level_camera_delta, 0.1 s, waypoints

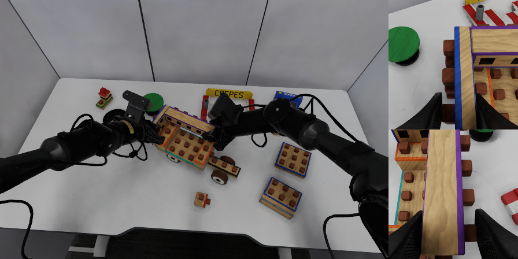R 45 540 366, -63 70 33, 47 0 89, 44. L -119 543 379, 33 71 62, 88 0 -47, 27. Camera 695, 0 83 56, 100 0 0

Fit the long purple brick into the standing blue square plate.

R500500500500500501515 L499500501501501500473
